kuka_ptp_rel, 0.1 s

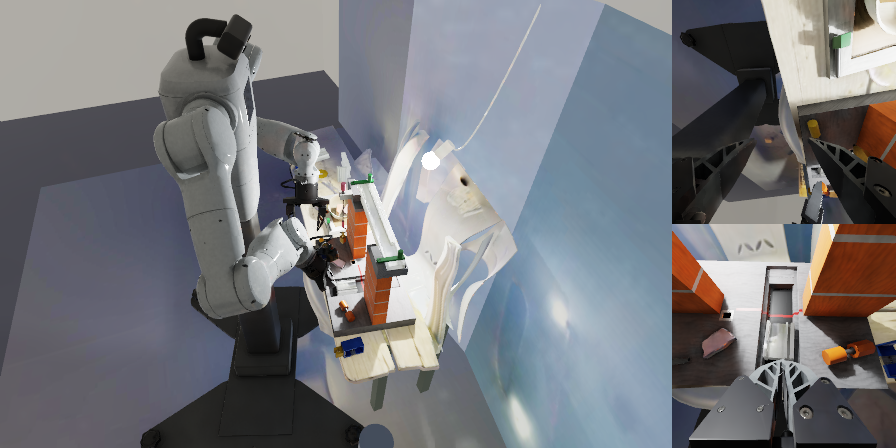R joints -69 -43 1 -112 78 5 -59, 255 -103 62, 50 10 -86, 19 -98 0, 0. L joints 117 -59 -74 -118 -134 -21 74, 166 110 93, -3 -38 -92, 100 -2 -2, 67. Camera 272 -894 1058, -1 73 -69, 100 1 0

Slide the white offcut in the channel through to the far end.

R: PTP_REL {A1 -0.05, A2 0.21, A3 -0.02, A4 0.05, A5 -0.11, A6 -0.08, A7 0.11}
L: PTP_REL {A1 1.30, A2 2.67, A3 -3.64, A4 1.11, A5 -2.92, A6 3.93, A7 0.42}
L: GRIP(67.8)
